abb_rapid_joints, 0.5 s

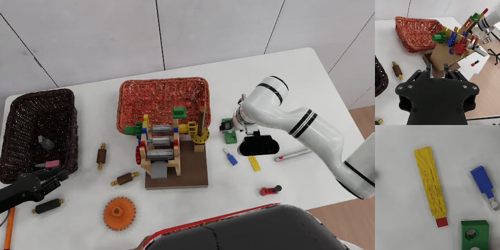R joints 45 110 -107 -67 -152 -81 42, 428 -178 59, 26 -3 -97, 11 99 0, 50. L joints 2 -75 87 68 -128 -80 63, 323 282 245, 44 -78 -44, -64 -62 46, 23. Camera 112 38 792, 44 -10 -89, -21 -98 0
T_ROB_R: MoveAbsJ [45.0,110.2,-106.6,-67.0,-152.2,-81.4,42.1], vmax, fine, tool0;
T_ROB_R: g_MoveTo 50.2;
T_ROB_L: MoveAbsJ [2.5,-74.6,86.5,67.7,-127.5,-80.1,63.4], vmax, fine, tool0;
T_ROB_L: g_MoveTo 22.7;

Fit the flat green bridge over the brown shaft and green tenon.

T_ROB_R: MoveAbsJ [45.7,109.6,-108.1,-65.9,-151.0,-80.4,43.2], vmax, fine, tool0;
T_ROB_R: g_MoveTo 51.0;
T_ROB_L: g_MoveTo 22.6;
